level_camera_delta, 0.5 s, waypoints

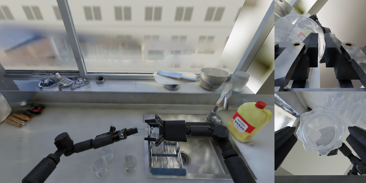R 44 584 403, -93 29 23, -4 53 -85, 74. L -12 563 385, 96 -23 19, -1 -66 -75, 8. Base. Camera 805, 0 63 78, 100 0 0

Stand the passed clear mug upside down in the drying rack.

R493500501500500500461 L500500500500500500492 B500500500
